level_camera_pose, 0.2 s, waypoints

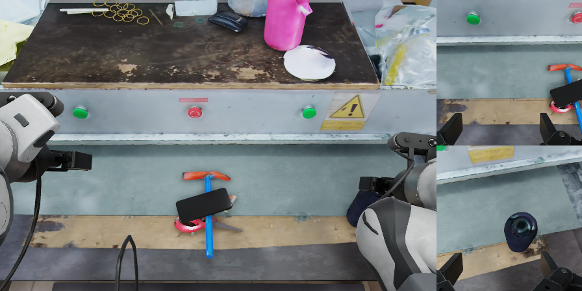R 365 643 358, 9 87 49, 98 0 -17, 88. L -297 538 352, 2 88 47, 100 -2 -2, 88. Camera 933, 0 80 59, 100 0 0
R591661340509587549598500483088 L426634338502588547600498498088

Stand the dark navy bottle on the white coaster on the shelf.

R597672342514587548596499473088
